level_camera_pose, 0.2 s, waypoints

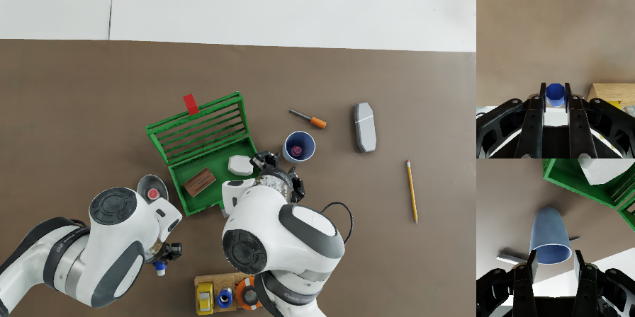R 126 724 102, 32 82 48, -75 -9 65, 47. L -177 799 -132, 1 92 -39, 100 2 7, 25. Camera 875, 2 99 15, 100 -2 0
R531681275532582548425491565047 L456700217501592461600502507025

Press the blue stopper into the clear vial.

R539680279534582546428491569046 L456692214492597476599510510000
